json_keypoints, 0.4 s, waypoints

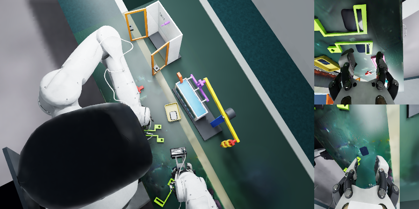R 270 -162 107, 9 24 -97, 95 -32 0, 50. L 185 127 35, -3 1 -100, -87 49 3, 60. Camera 187 -75 1213, 10 21 -97, 90 -45 0
{"right": {"points": [259.3, -190.6, 222.7, 236.7, -150.5, 106.6, 302.5, -172.9, 106.8]}, "left": {"points": [188.5, 125.8, 155.4, 150.1, 147.3, 36.7, 220.0, 107.5, 34.1]}}

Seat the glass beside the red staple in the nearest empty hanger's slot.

{"right": {"points": [259.2, -190.6, 222.7, 236.7, -150.5, 106.5, 302.1, -172.8, 106.8]}, "left": {"points": [194.8, 120.8, 144.9, 156.1, 142.7, 26.3, 226.7, 101.7, 23.8]}}
